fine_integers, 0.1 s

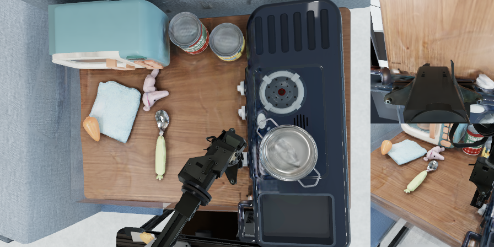R 281 -143 36, -17 -2 -99, 98 12 -17, 8. Camera 366 -222 750, -3 26 -97, 7 -96 -26
28100,-14265,3585,-20029,-22613,1854,845

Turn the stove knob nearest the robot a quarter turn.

27695,-14520,3307,-20146,-22559,1842,816
